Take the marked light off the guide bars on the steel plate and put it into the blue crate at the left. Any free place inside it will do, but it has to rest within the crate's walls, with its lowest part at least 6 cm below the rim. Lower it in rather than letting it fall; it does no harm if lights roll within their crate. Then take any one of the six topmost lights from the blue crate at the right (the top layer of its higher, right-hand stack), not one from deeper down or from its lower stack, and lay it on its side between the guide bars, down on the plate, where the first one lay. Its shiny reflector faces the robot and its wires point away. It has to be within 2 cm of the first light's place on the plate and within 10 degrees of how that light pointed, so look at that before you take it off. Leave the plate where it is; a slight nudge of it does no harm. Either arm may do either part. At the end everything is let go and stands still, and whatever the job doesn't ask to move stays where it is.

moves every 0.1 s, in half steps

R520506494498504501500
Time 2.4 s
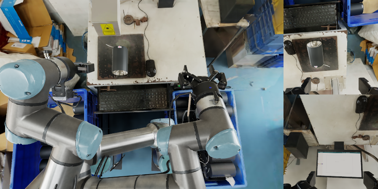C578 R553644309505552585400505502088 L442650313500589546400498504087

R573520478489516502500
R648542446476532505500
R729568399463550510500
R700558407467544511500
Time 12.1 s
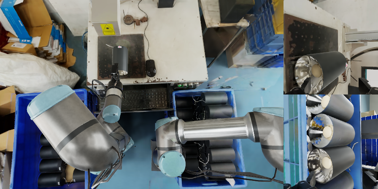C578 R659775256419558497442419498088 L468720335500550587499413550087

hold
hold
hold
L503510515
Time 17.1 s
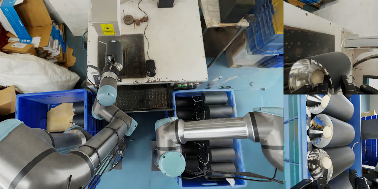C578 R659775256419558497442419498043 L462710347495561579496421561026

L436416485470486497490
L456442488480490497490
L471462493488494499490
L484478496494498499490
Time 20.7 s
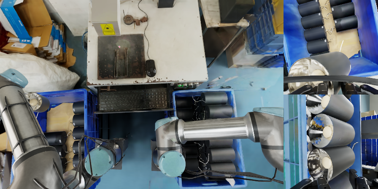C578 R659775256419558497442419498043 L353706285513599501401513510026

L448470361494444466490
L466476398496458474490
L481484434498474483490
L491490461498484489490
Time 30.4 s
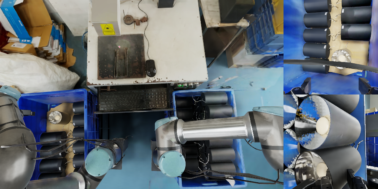C578 R642786257419558499442419499033 L341738273526597503404526489087

R502500499500500498467
R502500499500500498467
hold
hold
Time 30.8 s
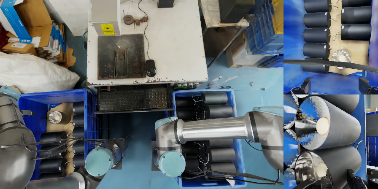C578 R642786256419559499441419499033 L341738273526597503404526489087

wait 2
R498500500499500504490
R496496499500500510490
R496494501499500514490
R492492500500500518490
R492492500500498518490
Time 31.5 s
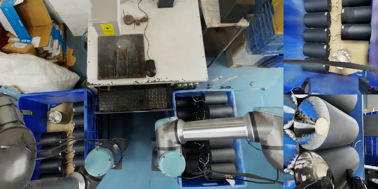C578 R642785256417555499445417499031 L341738273526597503404526489087

R492490500500498518490
R492490500499498520490
R492490500499500520490
R492472500500500518490
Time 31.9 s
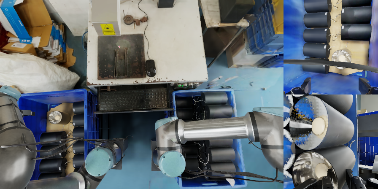C578 R642784256413549499451413499029 L341738273526597503404526489087

R492454500500500516490
R494418501500500516490
R494388501500500516490
R483358512500506516490
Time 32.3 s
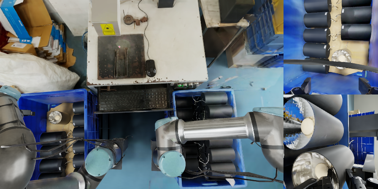C578 R641776257410543499457410499028 L341738273526597503404526489087

R471338526502512519490
R447338551504522517490
R425344573507532516490
R434386563506528512490
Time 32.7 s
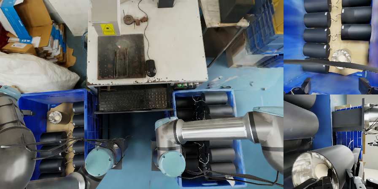C578 R637759260408538505462407500028 L341738273526597503404526489087

R423394574506534510490
R415396581506536508490
R404388593506542508490
R396380601508546508490
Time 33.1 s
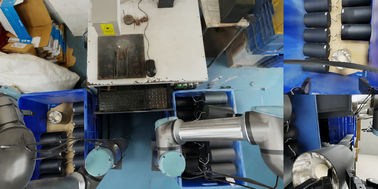C578 R627744271409534522466406504028 L341738273526597503404526489087

R418406579506536508490
R417404583506538508490
R414402585506538508490
R404392595508544510490
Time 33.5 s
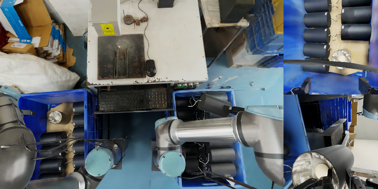C578 R616732282413531538469405506028 L341738273526597503404526489087

R396384603508546510490
R417408581506536508490
R415406583506538508490
R413402584508538508490
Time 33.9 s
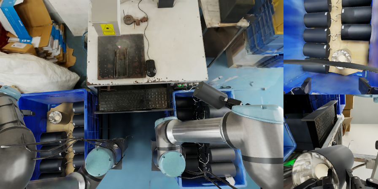C578 R606720293420527554474404508028 L341738273526597503404526489087

R404392593508542508490
R396384601508546510490
R418410579506536508490
R417408581506538508490
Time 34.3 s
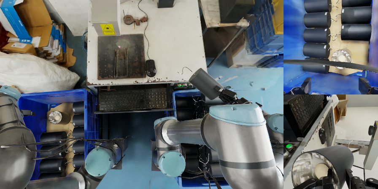C578 R595707304430522568478403509028 L341738273526597503404526489087

R414404585508538508490
R412400586508540508490
R410398588508540508490
R421414576506534508490
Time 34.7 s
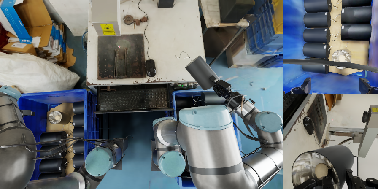C578 R585695314442518579482402509028 L341738273526597503404526489087

R434428563504528507490
R453452542503520505490
R469470526503512505490
R482484514501506502490
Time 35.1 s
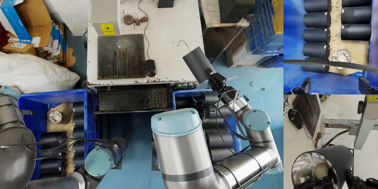C578 R579688320449516585485402509028 L341738273526597503404526489087

R490492508
R493498503
R496500501
R496500501
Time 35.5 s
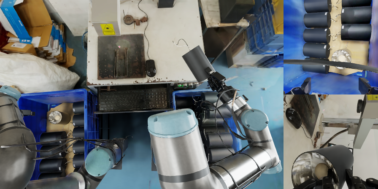C578 R579688320450515585485402509028 L341738273526597503404526489087

hold
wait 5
R500500502
R495498511501500502490
R490492524503502503490
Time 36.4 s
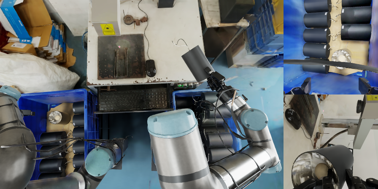C578 R578688321450515585486401509028 L341738273526597503404526489087

R482486543507504506490
R472480559508504510490
R461476577511506513490
R451472593513506515490
